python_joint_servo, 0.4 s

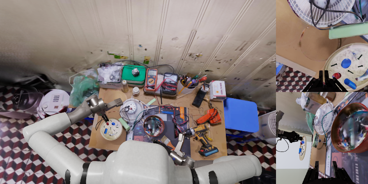R joints 29 65 -117 -109 110 -38 25, 193 -92 119, 55 76 -34, 7 -45 -89, 33. L joints -67 58 97 -106 -56 68 -18, 323 241 124, -8 -6 -100, -83 -55 10, 4. Camera 49 4 1308, 38 2 -92, 5 -100 0
right.servo_j([0.515, 1.138, -2.037, -1.896, 1.923, -0.667, 0.430])
right.gripper.move(0.033)
left.servo_j([-1.171, 1.018, 1.691, -1.853, -0.978, 1.187, -0.319])
left.gripper.move(0.004)

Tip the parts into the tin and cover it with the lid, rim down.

right.servo_j([0.344, 1.030, -1.922, -1.820, 2.073, -0.753, 0.610])
right.gripper.move(0.032)
left.servo_j([-1.342, 0.840, 1.853, -1.826, -1.405, 1.179, 0.026])
left.gripper.move(0.000)
